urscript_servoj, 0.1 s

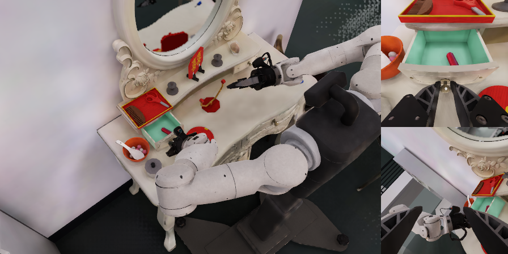R joints -13 -21 -17 -121 121 -7 30, 358 6 410, 32 94 9, 59 -12 -80, 74. L joints -10 -25 54 -120 -106 -12 45, 430 259 174, 71 0 -71, 0 -100 0, 18. Camera -124 614 1357, 41 -33 -85, -63 -77 0
servoj([-0.2301, -0.3671, -0.3036, -2.1108, 2.1069, -0.1137, 0.5248]) # right
rq_move(25) # right
servoj([-0.1784, -0.4418, 0.9347, -2.0951, -1.8577, -0.2021, 0.7802]) # left
rq_move(199) # left

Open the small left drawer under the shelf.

rq_move(23) # right
servoj([-0.1764, -0.4434, 0.9351, -2.0995, -1.8554, -0.2065, 0.7843]) # left
rq_move(150) # left
